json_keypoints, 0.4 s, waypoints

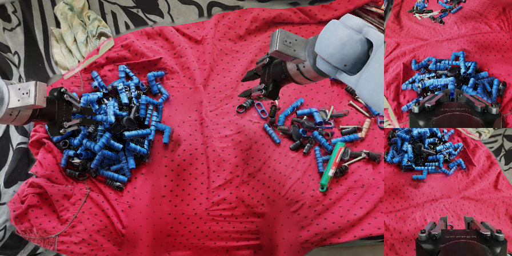R 630 -83 105, 18 46 -87, 97 -23 8, 32. L 578 219 99, 15 -56 -82, -98 3 -21, 10. Camera 179 44 1107, 34 -2 -94, -5 -100 0
{"right": {"points": [607.8, -138.0, 209.6, 604.6, -76.8, 103.3, 654.5, -88.9, 107.2]}, "left": {"points": [560.0, 285.3, 196.7, 563.6, 219.1, 95.6, 593.1, 218.1, 101.8]}}

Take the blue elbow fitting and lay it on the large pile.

{"right": {"points": [647.4, -153.5, 206.2, 629.4, -119.9, 89.4, 680.4, -110.2, 96.1]}, "left": {"points": [560.0, 285.6, 197.0, 568.7, 219.3, 96.8, 588.3, 218.6, 101.0]}}
